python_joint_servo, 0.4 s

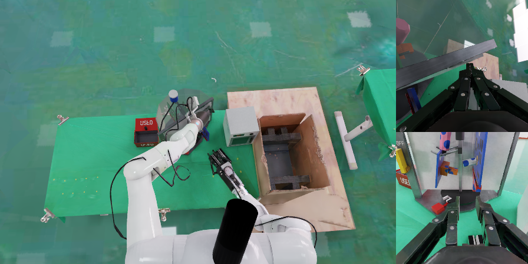R joints 37 -66 -81 53 -116 50 69, 468 -16 141, 84 51 -18, 52 -85 0, 27. L joints -93 77 83 -64 -37 -40 1, 690 -10 247, 69 -31 -65, 12 -83 54, 0. Camera 53 59 1468, 38 0 -93, -2 -100 -1
right.servo_j([0.642, -1.154, -1.419, 0.923, -2.024, 0.872, 1.197])
right.gripper.move(0.027)
left.servo_j([-1.620, 1.348, 1.444, -1.124, -0.638, -0.702, 0.026])
left.gripper.move(0.000)

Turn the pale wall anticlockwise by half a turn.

right.gripper.move(0.028)
left.servo_j([-1.588, 1.322, 1.452, -1.105, -0.576, -0.609, -0.005])
